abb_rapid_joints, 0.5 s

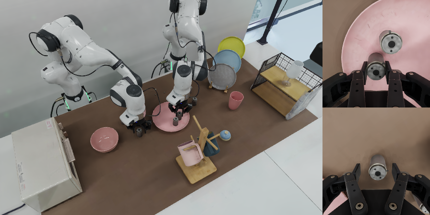R joints 16 12 7 -121 -1 133 58, 513 -168 39, 0 1 -100, -52 -85 -1, 62. L joints -22 18 -16 -111 6 129 -5, 524 88 47, -1 0 -100, -52 -85 1, 32. Camera 1169 -395 1100, -55 31 -78, 49 87 0
T_ROB_R: MoveAbsJ [16.4,12.4,7.4,-121.4,-1.1,132.9,57.6], vmax, fine, tool0;
T_ROB_R: g_MoveTo 62.1;
T_ROB_L: MoveAbsJ [-21.7,18.4,-15.6,-110.8,5.8,129.2,-4.8], vmax, fine, tool0;
T_ROB_L: g_MoveTo 32.2;

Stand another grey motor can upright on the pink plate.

T_ROB_R: MoveAbsJ [16.4,12.0,7.3,-121.7,-1.7,132.9,58.1], vmax, fine, tool0;
T_ROB_R: g_MoveTo 62.0;
T_ROB_L: g_MoveTo 0.0;
